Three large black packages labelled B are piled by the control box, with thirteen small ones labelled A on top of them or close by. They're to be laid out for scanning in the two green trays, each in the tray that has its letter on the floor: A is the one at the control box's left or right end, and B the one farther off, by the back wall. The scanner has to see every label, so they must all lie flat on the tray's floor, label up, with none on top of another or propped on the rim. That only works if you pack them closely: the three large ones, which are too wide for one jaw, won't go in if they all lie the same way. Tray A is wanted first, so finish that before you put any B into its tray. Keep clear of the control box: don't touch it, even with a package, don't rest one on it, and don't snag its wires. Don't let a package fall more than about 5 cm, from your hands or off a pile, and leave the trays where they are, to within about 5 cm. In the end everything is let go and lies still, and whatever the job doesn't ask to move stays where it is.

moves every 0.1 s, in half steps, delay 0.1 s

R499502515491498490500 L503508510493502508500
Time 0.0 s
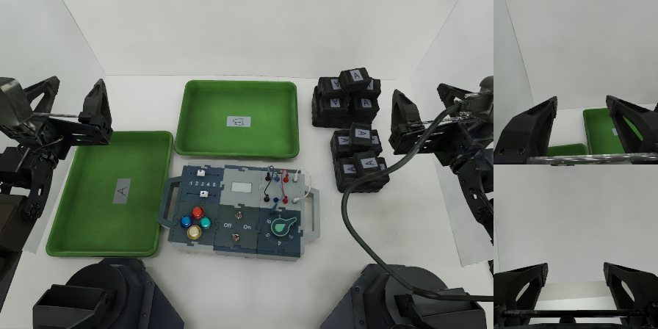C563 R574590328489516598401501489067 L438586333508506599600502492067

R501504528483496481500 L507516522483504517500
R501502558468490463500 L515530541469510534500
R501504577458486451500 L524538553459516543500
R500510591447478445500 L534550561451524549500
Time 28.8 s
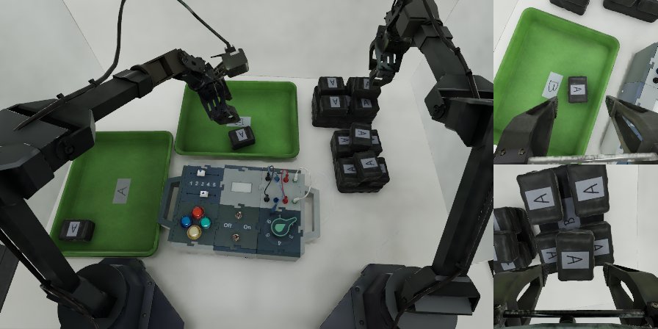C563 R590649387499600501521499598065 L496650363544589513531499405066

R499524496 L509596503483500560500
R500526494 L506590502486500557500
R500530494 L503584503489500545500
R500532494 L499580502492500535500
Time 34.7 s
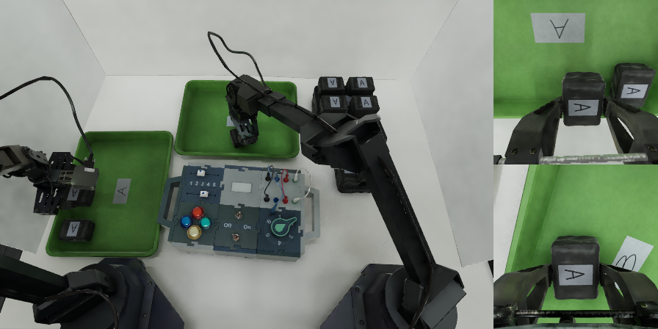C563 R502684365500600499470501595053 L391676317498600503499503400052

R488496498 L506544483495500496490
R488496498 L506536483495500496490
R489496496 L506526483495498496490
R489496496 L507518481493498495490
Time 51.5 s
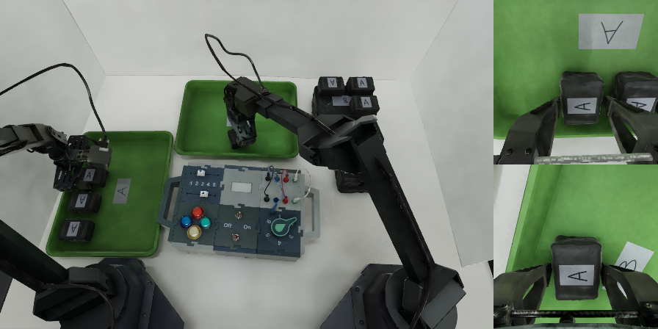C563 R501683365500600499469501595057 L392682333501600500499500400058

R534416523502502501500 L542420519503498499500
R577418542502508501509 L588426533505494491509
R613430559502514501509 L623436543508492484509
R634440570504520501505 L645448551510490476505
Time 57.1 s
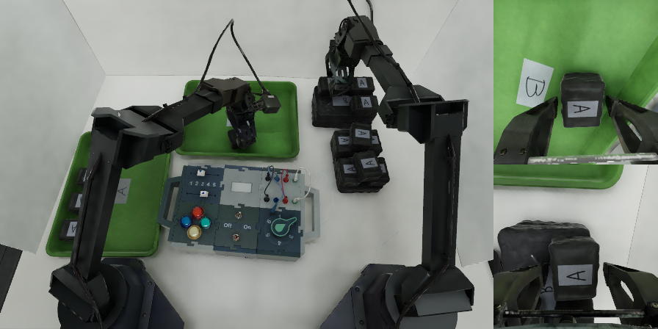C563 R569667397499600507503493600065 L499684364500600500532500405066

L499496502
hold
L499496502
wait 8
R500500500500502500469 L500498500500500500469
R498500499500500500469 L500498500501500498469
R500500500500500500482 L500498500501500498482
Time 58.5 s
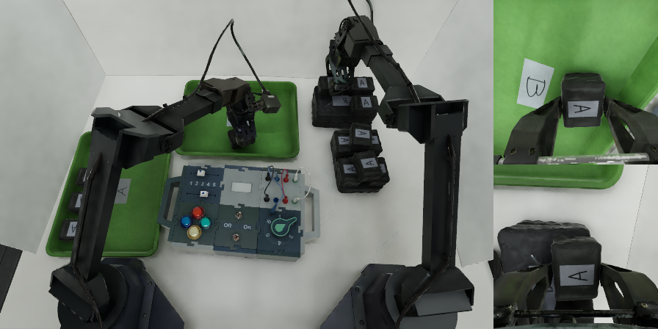C563 R569667397499600507503493600053 L499684365500600500532500405053

R500500500500500500483 L500498500500500500484
R500500500500500500483 L498500499500500500484
L498500499500500500484
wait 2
R501484498 L498484499
R501470498 L498466499
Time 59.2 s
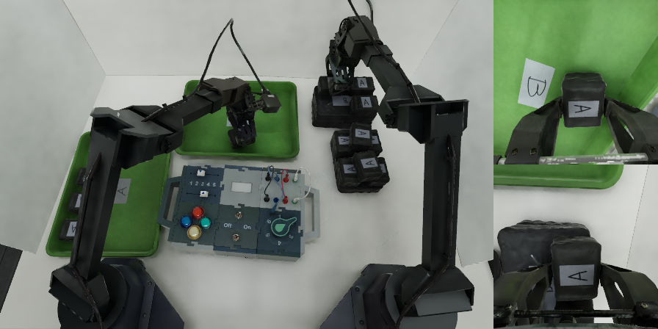C563 R569667397499600507503494600053 L499683365500600501532500405052

R487454493 L477446498
R474440491 L457438496
R441442479504494501490 L412450490500504500490
R410452466502490501490 L377466489499508502490
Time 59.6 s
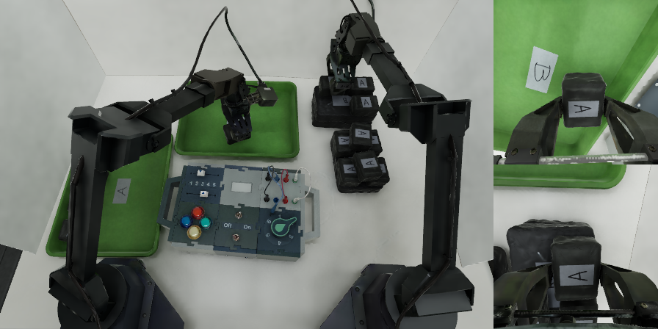C563 R567663395499600504503496600053 L492673364500600501530501405052

R379474453503484499490 L353482484499510502490
R364486446503480499490 L343490481500510500490
R363494443501476498490 L342494480500512500490
R367500443500476500490 L344498479498514499490
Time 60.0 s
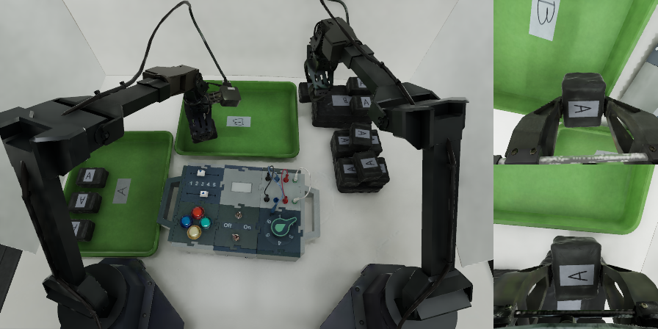C563 R550663387500600503495497600053 L469669362500600502523501403052

R378502444500478500490 L347500478497516501490
R381502448500478500490 L347500476497516501490
R386502450500480500490 L349500477498516499490
R392506451500482500490 L351500477498514499490
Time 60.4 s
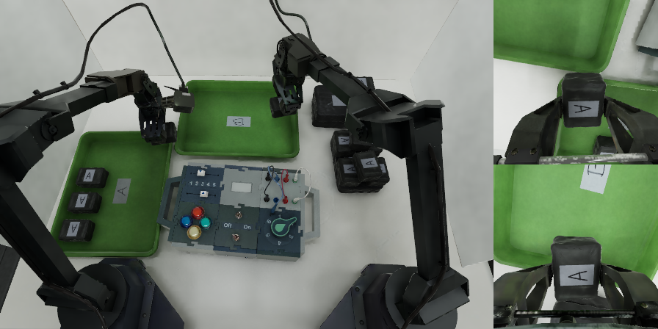C563 R529666378500600501481499598053 L441667359500600502512502401052

R402518453498484499490 L359504478496512499490
R408526453498486499490 L369504480496510499490
R416528460497488501490 L380504479496508499490
R423526467499492502490 L388506480496508499490
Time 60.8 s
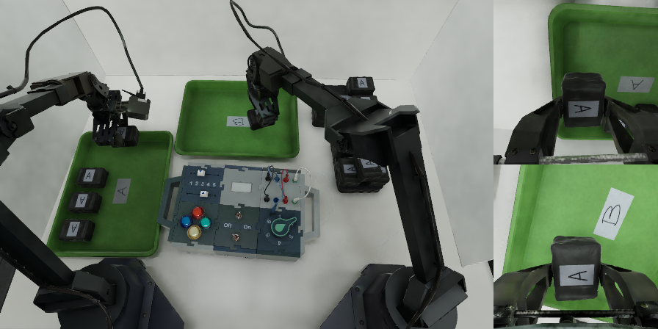C563 R514669371500600499472501596053 L415666356500600502503502400052

R433528472 L400514484496506499490
R440532477502496501490 L408520491
R453534483 L429544492
R462536487 L448566492
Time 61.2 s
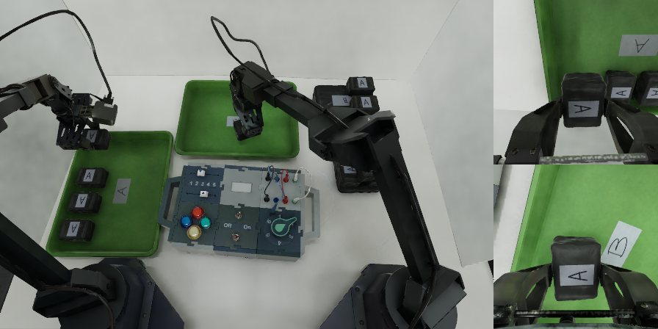C563 R504675366500600499470501595053 L397665353499600503499503400052

R477532492 L474576495
R482530496 L492578497
R486524497 L501572498
R487518495 L504566495
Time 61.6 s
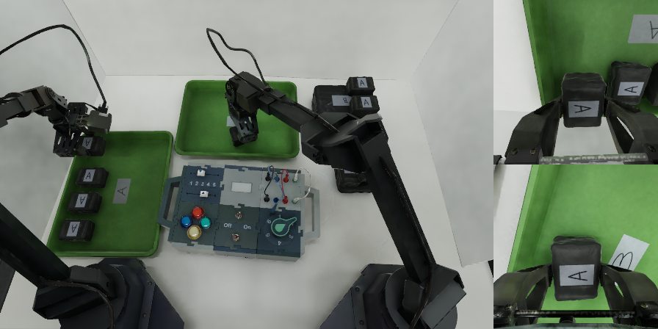C563 R502682365500600499470501595053 L392674353499600503499503400052

R488508498 L505556493494500498490
R489502496 L505550491494500498490
R489498496 L506540489492500497490
R489498496 L507534487493500495490
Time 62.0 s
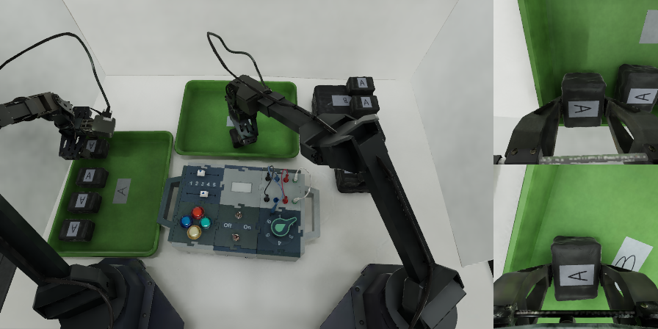C563 R502684366500600499470501595053 L391679354499600504499504400052

R489498496 L507530487493500495490
R489498496 L507528487493500495490
R491498497 L505528487492500497490
R491498497 L505528487492500497490
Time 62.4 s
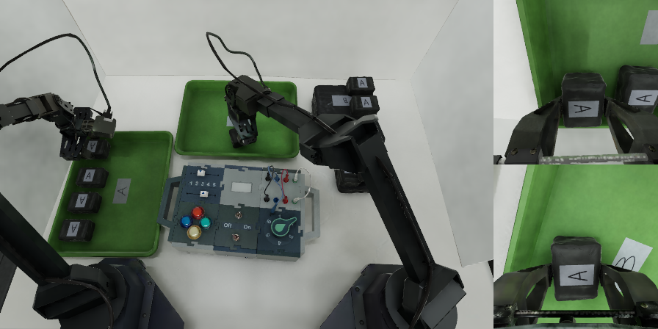C563 R501683365500600499470501595053 L391680354499600503499503400052

R496500499 L503520491
L502512494
L501506496
hold
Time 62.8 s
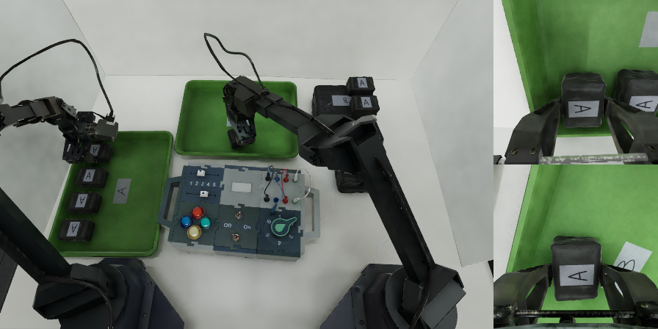C563 R500683365500600500469500595053 L392683353500600501499501400052

hold
hold
R500500500500500500514 L500500500500500500514
R500500500500500500505 L500500500500500500506
hold
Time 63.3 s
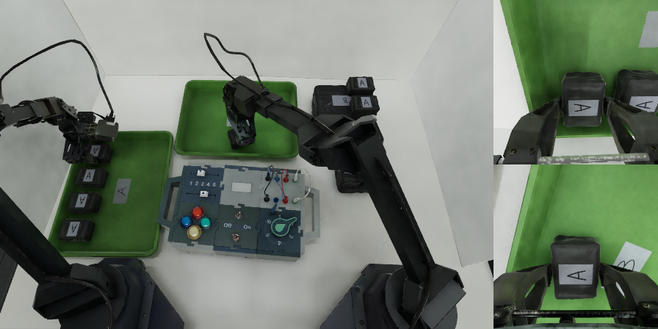C563 R500683365500600500469500595058 L392683353500600501499501400057

hold
hold
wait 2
R502480501 L500480500
R502460501 L500462500
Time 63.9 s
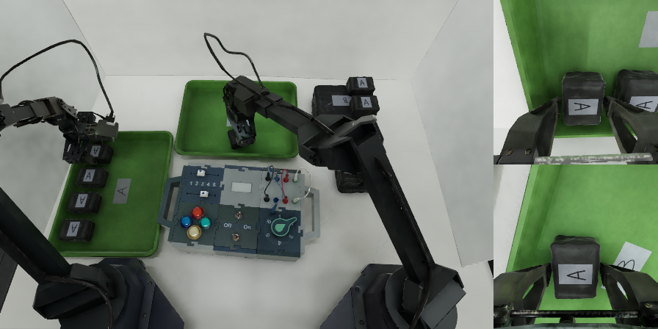C563 R500683365500600499469501595058 L392683352500600500499500400058

R524436504 L520436503
R540414512 L538412511504498499500
R586414520501508503509 L583414516505498491509
R627430525499512502509 L622426520506498483509
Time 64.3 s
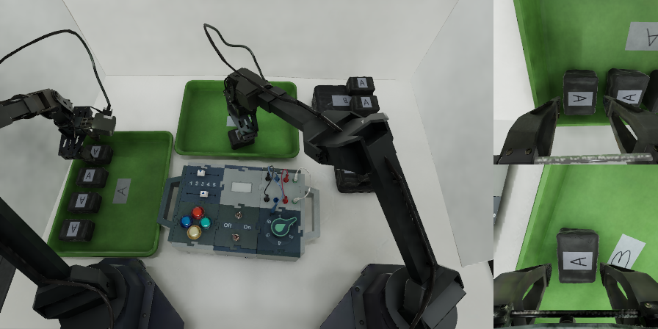C563 R503675365500600499469501595059 L395674352502600500500500400060

R656444532500518500505 L648442520507496475505
R661452529502520501500 L655448523507494468500
R655454523502522501500 L658454521506492464500
R653458522502522501500 L658454521507492462500
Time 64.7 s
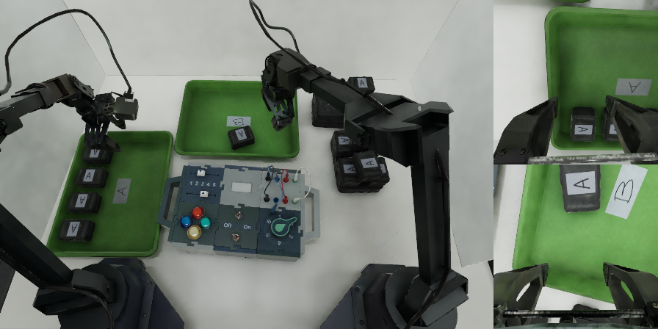C563 R528667369500600499479501598065 L419666355517599502504501400066

R654458520500520500500 L658454521508492460500
R654460520500520500500 L660454520506492458500
R654460520500522500500 L660454520506492458500
R655462516500520500500 L661452518504492459500
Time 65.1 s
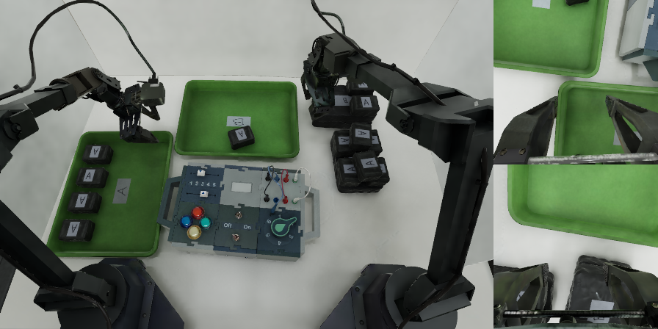C563 R556660374500600500493500600065 L449660359542590506510502401066

R652460515500518500500 L657452519505492461500
R646458517500516500500 L656452521504492463500
R626464517502512501500 L643456522504494470500
R604470517502506501500 L630460522502496475500
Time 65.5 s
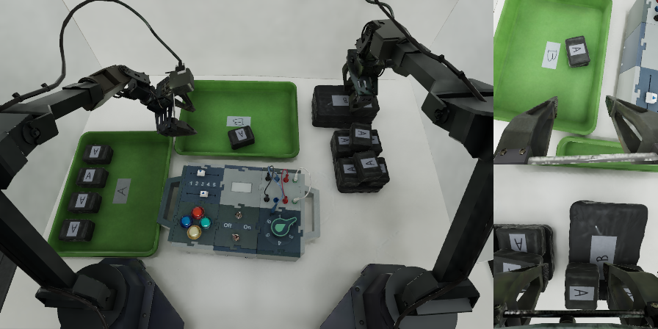C563 R579656376500600499501501600065 L472654360558581509514501401066

R566492511 L610470518502498484500
R539512505 L594474516502498488500
R516520502 L572478513503498492500
R509512499 L557480512
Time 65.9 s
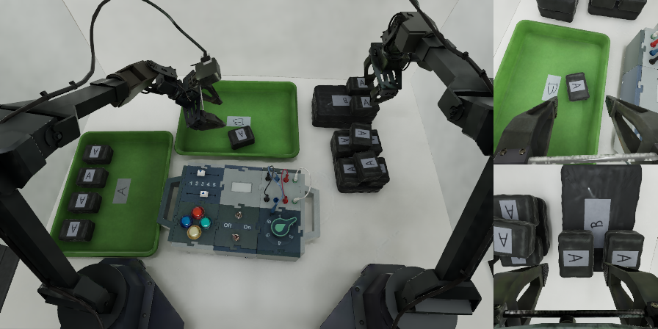C563 R589655378500600500503500600065 L491650363565575510516499401066

R509508499 L535486508
R507506498 L521488507
R507506498 L513490507
R507506498 L511490506
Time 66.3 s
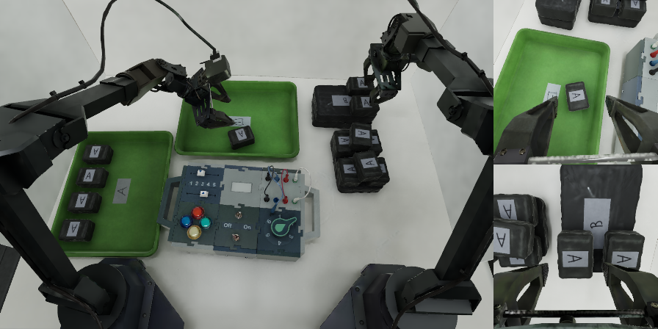C563 R589655378500600500503500600065 L494650363566575510516499401066

R507504498 L510490508
R507504498 L510490508
R505504498 L509494503
L508496501
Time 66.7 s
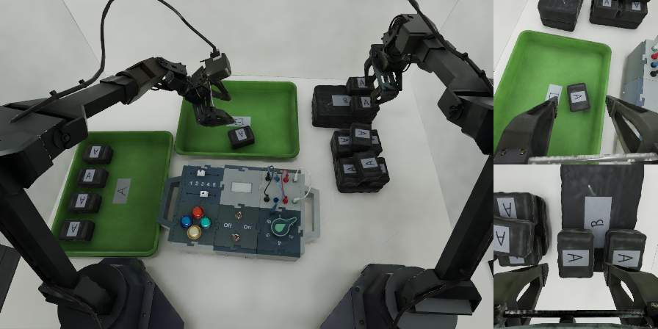C563 R590655378500600500503500600065 L494649364566574511517500401066

L504496501
hold
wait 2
R501508496 L501512498496498511500
R501512498 L503524497494498523500
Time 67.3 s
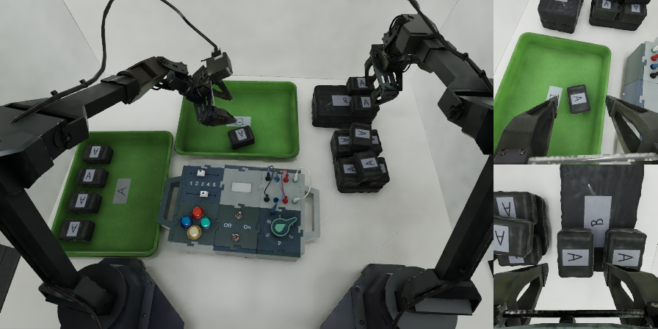C563 R590656378500600500503500600065 L495649364566575511517500401066

R499516497 L508546496490496541500
R499518497 L511560498488494553500
R499518497 L513566500490494560500
R499520497 L512564502491494562500
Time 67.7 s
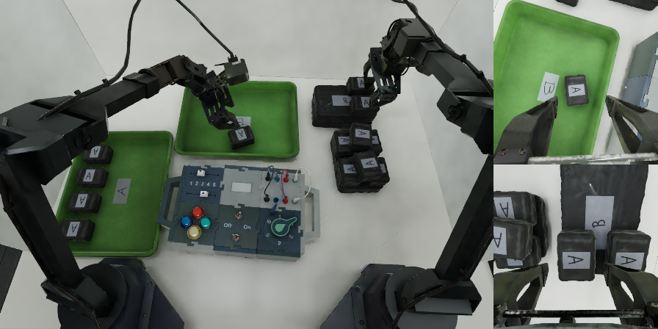C563 R590658378500600500503500600065 L497658364541591507524496403066

R501520498 L508560503491496561500
R501522498 L502554505493496557500
R501524498 L498550506495496545500
R500524500 L495550507498498535500
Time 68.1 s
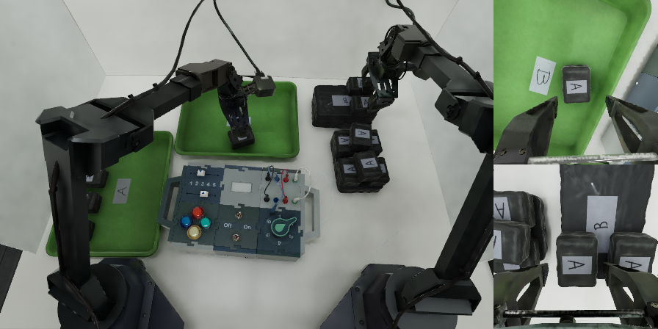C563 R590662378500600500503500600065 L499668363512599501529498404066

R502520501 L493552508499498521500
R502518501 L493552508501500509500
R502514501 L494546506
R502512501 L496538505
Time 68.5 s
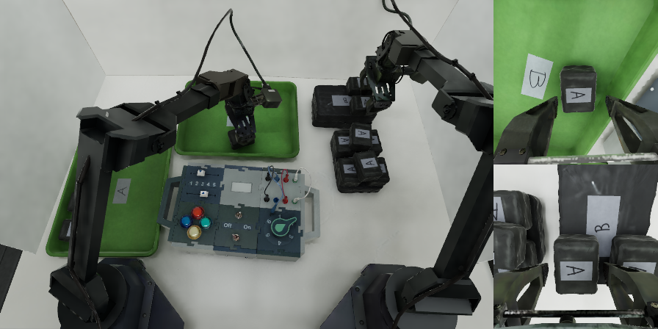C563 R590665378500600500503500600065 L499678364501600500531499405066

R502512501 L497528508
R502512501 L497522508
R503508499 L495512507
R503504499 L495502507
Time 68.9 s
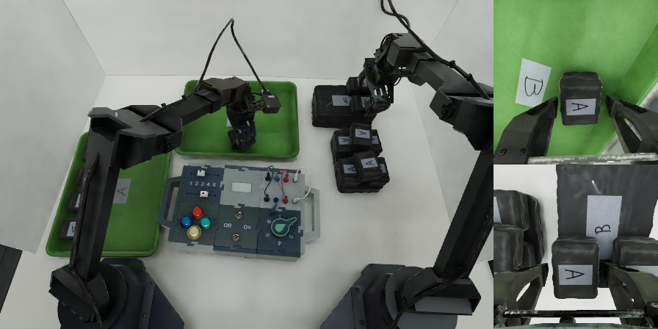C563 R590667378500600500503500600065 L499683364501600499531499405066

L495498507
L495496507
L495496507
L499496504
L499496504
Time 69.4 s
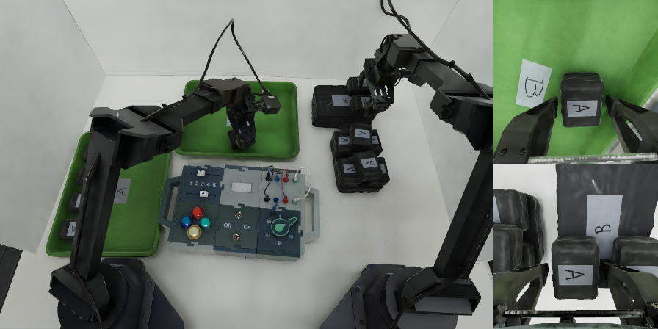C563 R590667378500600500503500600065 L499683364501600500530500405066

hold
hold
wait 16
R500500500500502500469 L500498500500500500469
R500498500500502500469 L500498500500500500469
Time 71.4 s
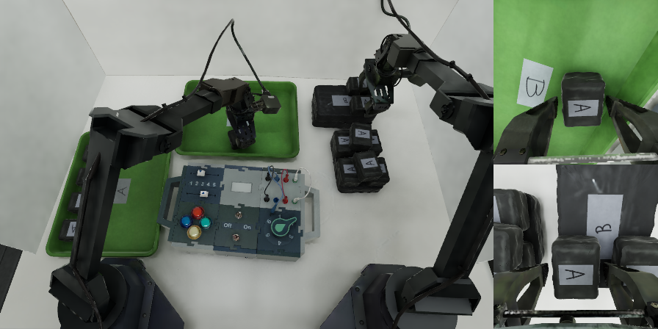C563 R590667378500600499503501600053 L499683364500600500530500405054

R500500500500500500482 L500498500500500500482
R500500500500500500483 L500498500500500500484
R500500500500500500483 L500498500500500500484
L500498500500500500484
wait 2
R499486502 L500482500
R500470500 L500464500
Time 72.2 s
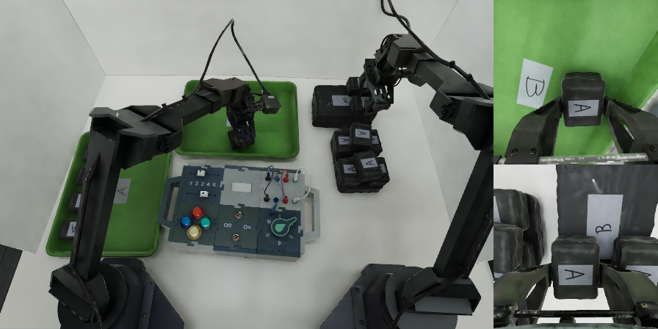C563 R590667378500600499503501600053 L499683364500600500530500405052

R485454499 L479432493
R471438503 L457414485
R435440503508496501490 L416412468500504500490
R400452501508490501490 L382422455499508502490
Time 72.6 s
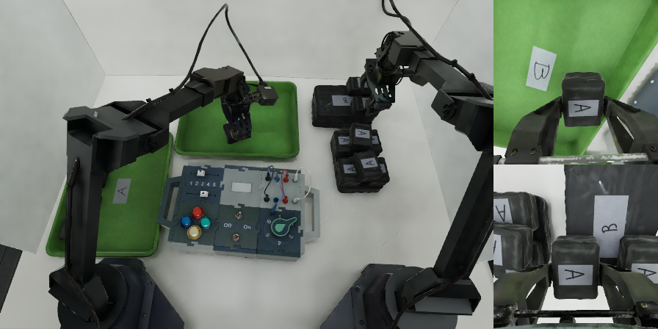C563 R588663376500600497505503600053 L492669362501600501530501404052

R367474492506484500490 L367432438497510501490
R356490488506482502490 L368440430497510501490
R353498484506480502490 L374444418497512501490
R352502482504478501490 L379448409497514501490
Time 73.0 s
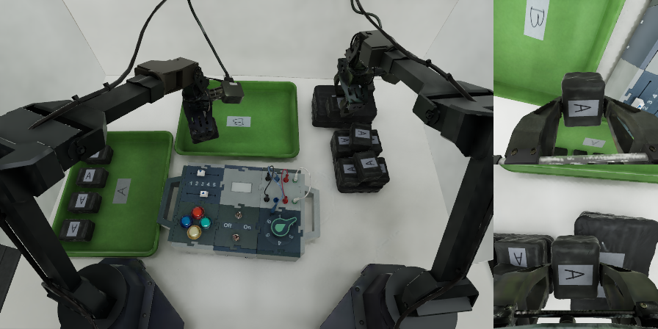C563 R568663374500600497497503600053 L472657353501600502524502403052

R354506481504478501490 L386464403497514501490
R354514481502478501490 L389480400496514501490
R360518483502480501490 L394514391495516502490
R365514486504480501490 L394538384495514502490
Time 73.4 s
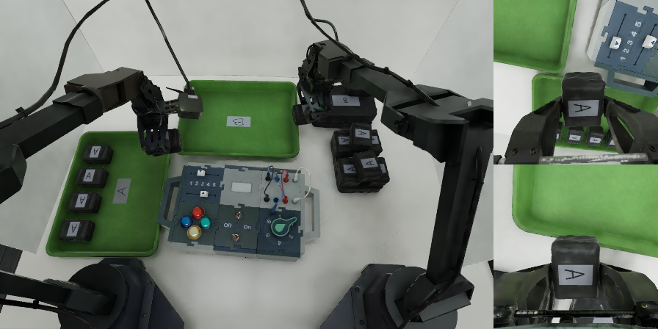C563 R544665371500600498485502599053 L451648338501600503515503401052

R371512487504482501490 L398556379493514502490
R379512487504484501490 L400560380494514500490
R388512488502486501490 L408560381492512499490
R394510488502486501490 L416558382492508499490
